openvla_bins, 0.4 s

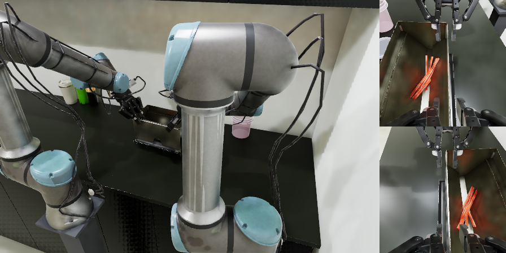R -80 2 1083, -51 56 65, 42 -50 76, 29. L -221 -30 1137, 53 81 25, -41 50 -76, 30. Camera 744, -1 -84 -54

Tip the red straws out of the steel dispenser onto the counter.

128 131 130 128 128 128 87 128 131 130 128 128 128 87
